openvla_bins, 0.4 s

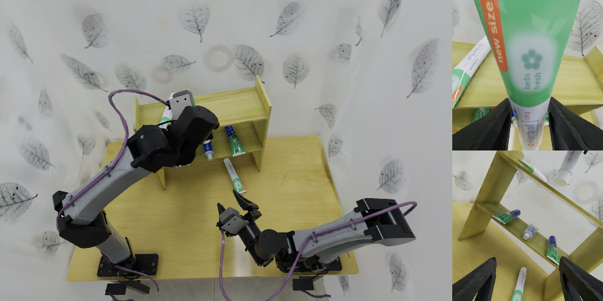R 7 147 747, -52 -72 46, 71 -66 -24, 59. L -85 -87 702, 5 -50 87, 95 -24 -20, 35. Camera 959, -2 -57 -82

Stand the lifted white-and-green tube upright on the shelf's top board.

128 128 128 128 128 128 170 130 98 127 150 105 134 69
